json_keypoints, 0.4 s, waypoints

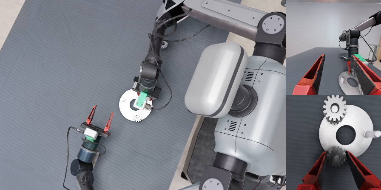R 313 4 31, 0 25 -97, 100 -2 -1, 42. L 428 139 168, -2 -97 26, -100 2 0, 59. Camera 237 226 1376, 6 -16 -98, -93 -37 0
{"right": {"points": [313.4, -26.0, 147.2, 282.3, 4.5, 31.1, 344.4, 3.1, 30.8]}, "left": {"points": [430.6, 255.1, 136.4, 388.6, 140.1, 167.7, 467.5, 138.4, 167.6]}}

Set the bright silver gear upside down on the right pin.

{"right": {"points": [314.7, -26.9, 144.7, 274.8, 4.2, 28.8, 355.0, 1.8, 28.2]}, "left": {"points": [430.6, 255.1, 136.4, 388.4, 140.2, 167.8, 468.0, 138.5, 167.6]}}
